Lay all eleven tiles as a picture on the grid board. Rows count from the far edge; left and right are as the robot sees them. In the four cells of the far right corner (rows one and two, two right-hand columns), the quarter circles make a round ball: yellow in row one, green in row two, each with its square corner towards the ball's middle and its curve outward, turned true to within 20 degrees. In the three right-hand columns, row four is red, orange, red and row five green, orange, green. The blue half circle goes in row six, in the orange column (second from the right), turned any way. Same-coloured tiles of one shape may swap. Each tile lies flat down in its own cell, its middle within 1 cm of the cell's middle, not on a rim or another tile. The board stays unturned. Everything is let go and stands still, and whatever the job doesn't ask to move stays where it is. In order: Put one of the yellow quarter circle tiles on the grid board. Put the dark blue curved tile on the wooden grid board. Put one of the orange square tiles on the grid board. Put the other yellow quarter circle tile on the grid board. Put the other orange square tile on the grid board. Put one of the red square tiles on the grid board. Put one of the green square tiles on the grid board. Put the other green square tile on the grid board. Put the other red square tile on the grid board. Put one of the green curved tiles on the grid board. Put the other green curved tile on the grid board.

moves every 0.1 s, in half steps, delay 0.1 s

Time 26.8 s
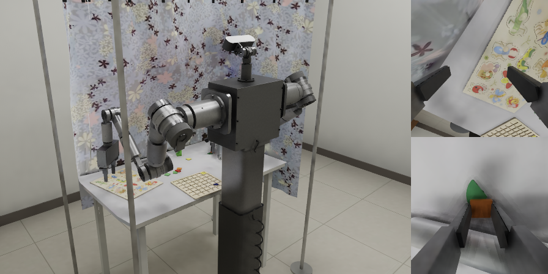C520 R510717770498599490483510598023e570668732 L384697643497600501517500599080e434673610

R498496500
R494476499
R490458500
R490454490
R492458478
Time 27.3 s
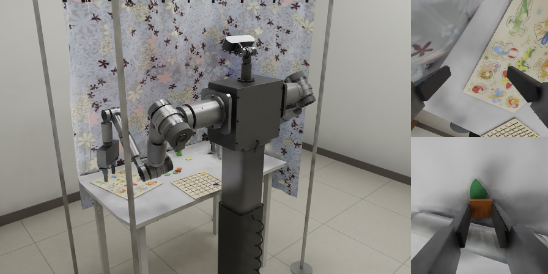C520 R510713769499599489483511598023e569667733 L384697643497600501517500599080e434673610

R495476485
R496492497
hold
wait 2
R494500489500498500490e496500497
R478500459502494498490e491504486
